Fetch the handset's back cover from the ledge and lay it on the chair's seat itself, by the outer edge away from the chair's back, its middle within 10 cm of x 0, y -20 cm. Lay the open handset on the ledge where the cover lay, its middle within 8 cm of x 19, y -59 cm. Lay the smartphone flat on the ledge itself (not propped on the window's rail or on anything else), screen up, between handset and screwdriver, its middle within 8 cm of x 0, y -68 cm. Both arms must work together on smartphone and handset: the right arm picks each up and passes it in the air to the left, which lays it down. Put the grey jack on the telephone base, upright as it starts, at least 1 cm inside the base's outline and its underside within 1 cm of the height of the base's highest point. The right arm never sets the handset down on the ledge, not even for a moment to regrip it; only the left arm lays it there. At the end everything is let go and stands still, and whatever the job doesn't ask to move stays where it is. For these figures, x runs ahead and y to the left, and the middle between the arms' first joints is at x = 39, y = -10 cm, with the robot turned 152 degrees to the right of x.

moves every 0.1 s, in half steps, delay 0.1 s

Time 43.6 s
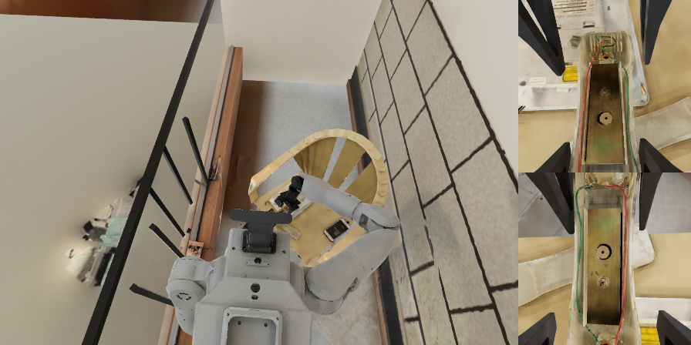C560 R533849392468588464441511580067e625772339 L521852384564556552560507420046e439835258

R515466507500502502500 L492492495
R527454488499510510500 L469494487498494500490
R523462488499510510500e533484467 L473494488498494500490e482494481
R541452487499514514500 L462496483498490498490
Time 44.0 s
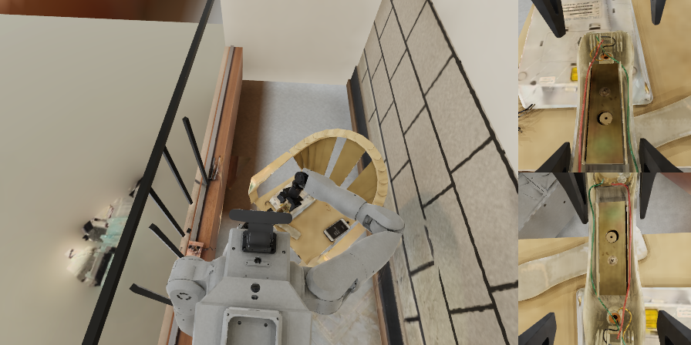C560 R536839392463586465443509582067e629770335 L518849384563555555561508421046e436835257

R546452480502518518500 L428510482496478496490
R548456470500520520500 L443510485496480496490
R559462461500520520500 L426518480496474498490
R549468464500518518500 L468510479496486496490
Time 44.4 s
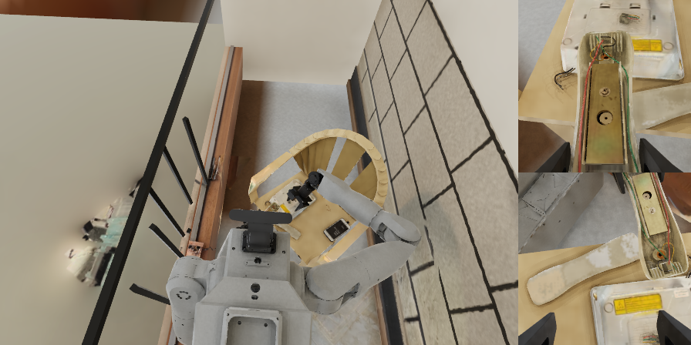C560 R542830390451582470451502587067e637765325 L505850383555556562571508430046e435832248

R551468458500518518500 L431514490498472494490
R547466458500516518500 L445516495498480496490
R553464457502518518500 L415524495498468496490
R553466459501518516500 L455518490498482496490
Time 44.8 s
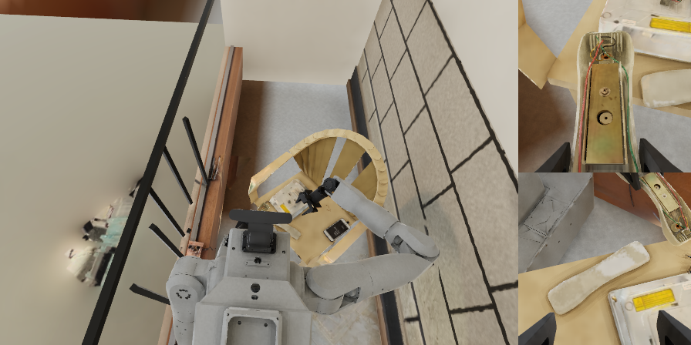C560 R551822382435573478463496593067e647759308 L492853381546556569582504443046e439828238

R556466453499518516500 L428522498500472496490
R551470458501516514500 L450518500500482498490
R554466455501516514500 L418526507500472500490e506488479
R551468458501514512500 L448520502500482500490e489494489
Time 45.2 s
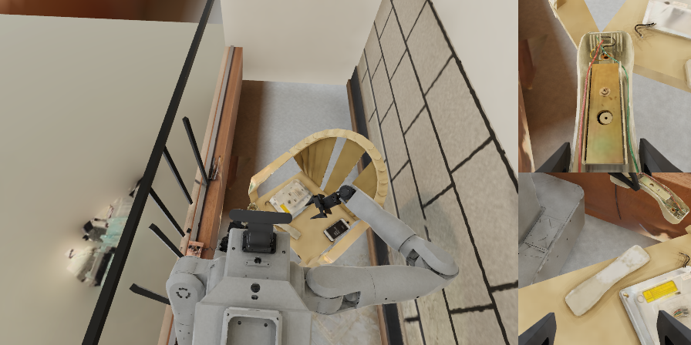C560 R561815374425565486475491596067e652751291 L479857381534555576590503457046e443825232

R558466453499516512500 L428526508500476500490
R553472459499516510500 L444520507500484502490
R556470453499518512500 L417526513500474502490e498500498
R551474458501516510500 L452520506500484500490e482500502
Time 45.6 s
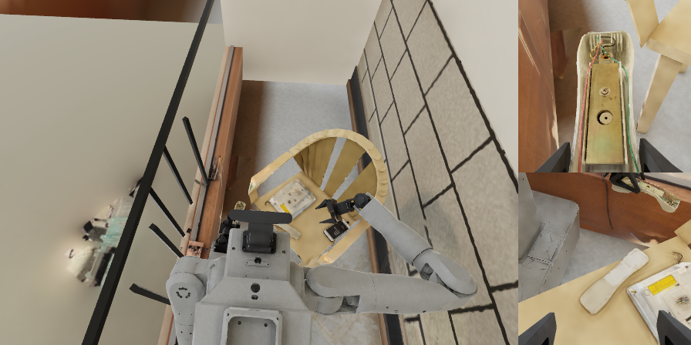C560 R571808367419558495486489598067e655742276 L464860384521554581596505472046e443824231

R556474449499516510500 L426526508500480502490
R552478455497516508500 L442518507500488502490
R560474451497518510500 L410526510498478504490
R551478458499516508500 L450520504498486500490e482502505
